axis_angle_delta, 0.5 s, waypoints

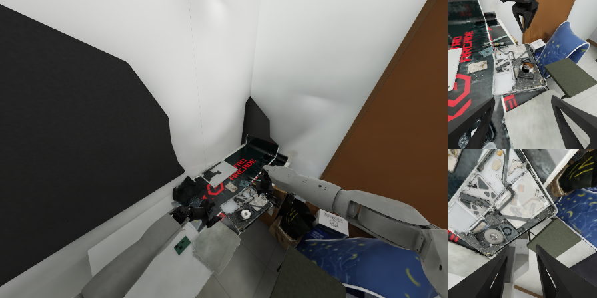R 682 -192 153, 0 0 -100, -4 -100 0, 42. L 553 102 177, 38 -78 -50, -90 -43 0, 89. Base. Camera 154 60 870, 83 0 -55, 0 -100 0

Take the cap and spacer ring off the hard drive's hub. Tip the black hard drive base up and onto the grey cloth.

right position: 0.0 0.0 0.0; rotation: 0.15 -0.92 0.36 0.2; gripper: 4.2
left position: 0.1 0.0 0.1; rotation: 0.10 -0.41 0.91 0.8
base: 2.4 0.4 0.0
